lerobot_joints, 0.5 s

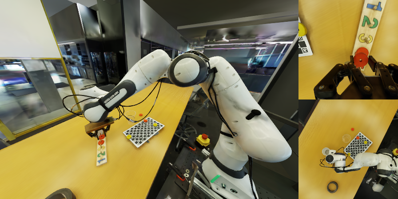R joints 17 42 15 -87 -15 128 48, 623 347 70, 2 -1 -100, 18 98 0, 37. Camera 108 454 556, 60 -67 -43, -74 -67 3
{"j1.pos": 17.0, "j2.pos": 41.9, "j3.pos": 15.3, "j4.pos": -87.2, "j5.pos": -15.2, "j6.pos": 128.1, "j7.pos": 48.0, "grip.pos": 44}

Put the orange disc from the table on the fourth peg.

{"j1.pos": 17.3, "j2.pos": 44.8, "j3.pos": 15.9, "j4.pos": -83.1, "j5.pos": -14.7, "j6.pos": 126.0, "j7.pos": 46.8, "grip.pos": 1}
